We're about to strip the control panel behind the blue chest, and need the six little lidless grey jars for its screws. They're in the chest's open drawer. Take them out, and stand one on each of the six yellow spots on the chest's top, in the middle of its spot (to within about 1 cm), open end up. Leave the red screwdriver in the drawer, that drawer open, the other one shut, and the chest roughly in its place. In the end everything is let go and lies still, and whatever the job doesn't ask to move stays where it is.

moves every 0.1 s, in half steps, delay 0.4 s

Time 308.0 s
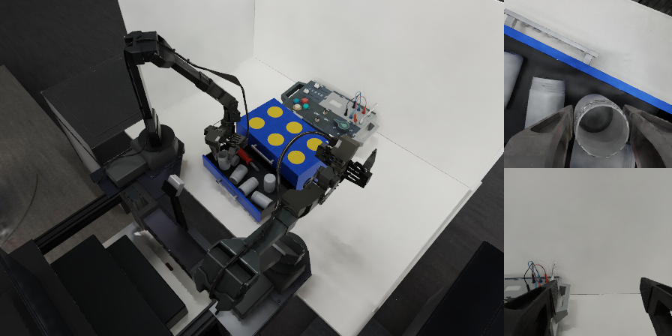C553 R577683408567504574574503433068 L479749449489593466409505542039

L581426577494422489490
L591440587490422496490
L597452593486422500490
L601460600484422501490
L604464603482424501490
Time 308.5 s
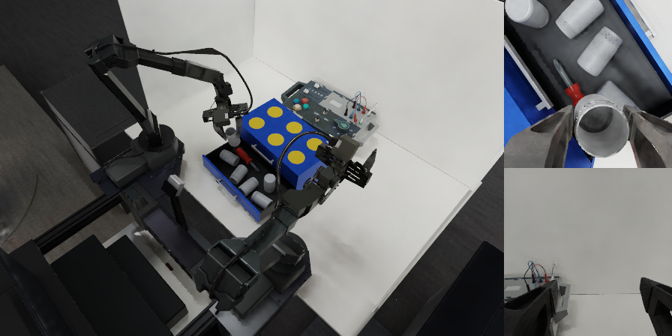C553 R577683408567504574574503433068 L488729459522594473403519489039

L605468604482424498490
L605470604482424498490
L594476593482432498490
L581480583484440498490
L550496554489460497490
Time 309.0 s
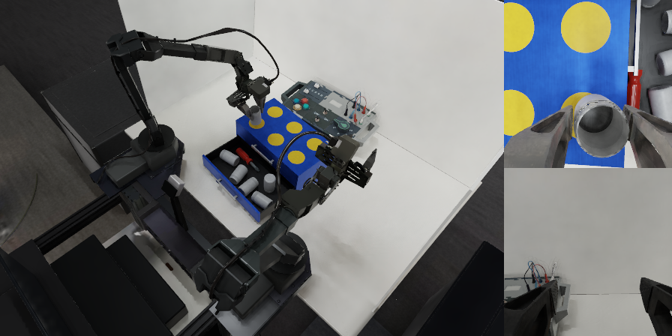C553 R577683408567504574574503433068 L509723478532593479426511433039

L528506531496480496490
L514498517500492494490
L510486513501494493490
L507478510501496493490
L506476511501496493490
